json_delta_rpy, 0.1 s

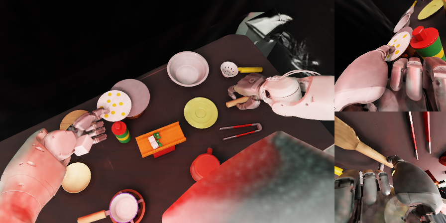R 403 -340 24, 2 6 -100, -98 18 -1, 17, tips -42 -84 195, -38 -107 195, -23 -78 100, -3 -80 92, 15 -86 82. L 566 90 116, 13 -99 -3, 8 4 -100, 5, tips -37 93 188, -37 106 190, -19 78 98, 0 79 92, 19 85 82. Camera 203 79 817, 34 -20 -92, -51 -86 0

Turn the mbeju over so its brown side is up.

{"right": {"position": {"x": 0.3, "y": -0.4, "z": -1.1}, "grip": 0.48, "index": {"index_x": -0.5, "index_y": -1.5, "index_z": 0.7}}, "left": {"position": {"x": 0.4, "y": -1.1, "z": 8.7}, "rotation": {"roll": 5.6, "pitch": -2.0, "yaw": -4.0}}}
